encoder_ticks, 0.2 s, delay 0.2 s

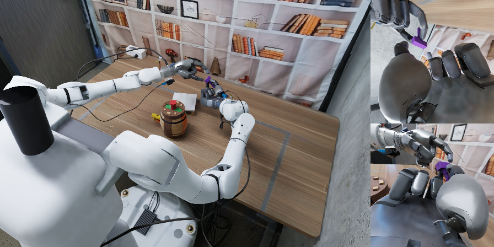R joints -35 -31 -12 -83 139 -41 -42, 669 -107 244, 64 62 45, 9 -64 77, 11, tips -55 -154 228, -55 -175 228, -28 -136 138, -7 -141 132, 7 -152 120. L joints 15 29 54 -76 -11 -8 2, 667 -75 260, -1 -91 -42, 100 0 -4, 57, tips -72 133 222, -72 203 222, -32 148 125, -15 158 120, 5 162 111. Camera -231 -439 965, 60 31 -73, 46 -89 0
1654,1697,1914,1101,3627,1586,1568,11,-55,-154,228,-55,-175,228,-28,-136,138,-7,-141,132,7,-152,120,2217,2380,2658,1178,1926,1952,2071,57,-72,133,222,-72,203,222,-32,148,125,-15,158,120,5,162,111

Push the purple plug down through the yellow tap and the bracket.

1654,1697,1914,1101,3627,1586,1568,0,-55,-154,228,-55,-175,228,-28,-136,138,-7,-141,132,7,-152,120,2215,2360,2667,1195,1936,1952,2083,60,-72,134,222,-72,202,222,-32,148,126,-15,158,120,5,162,111
